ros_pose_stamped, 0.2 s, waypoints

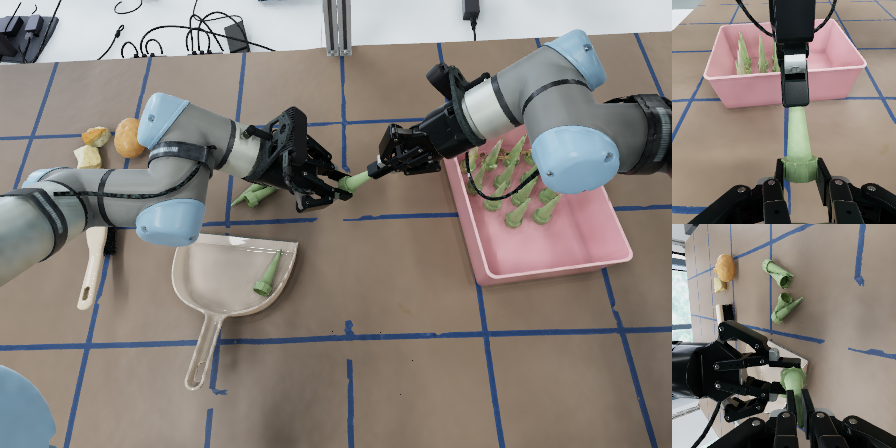R 545 -59 196, -5 76 -65, 1 -65 -76, 9. L 541 -5 152, 0 -77 -64, -100 0 -1, 31. Camera 177 -14 797, 42 3 -91, -2 -100 -5
right_pose: {position: {x: 0.5453, y: -0.0595, z: 0.1964}, orientation: {x: -0.908, y: -0.012, z: 0.020, w: 0.419}}
right_gripper: {position: 0.0095}
left_pose: {position: {x: 0.5410, y: -0.0047, z: 0.1524}, orientation: {x: 0.639, y: -0.641, z: 0.303, w: 0.299}}
left_gripper: {position: 0.0313}

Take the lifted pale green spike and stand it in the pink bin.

right_pose: {position: {x: 0.5439, y: -0.0594, z: 0.1954}, orientation: {x: -0.908, y: -0.012, z: 0.020, w: 0.419}}
right_gripper: {position: 0.0000}
left_pose: {position: {x: 0.5409, y: -0.0044, z: 0.1521}, orientation: {x: 0.639, y: -0.641, z: 0.303, w: 0.299}}
left_gripper: {position: 0.0482}
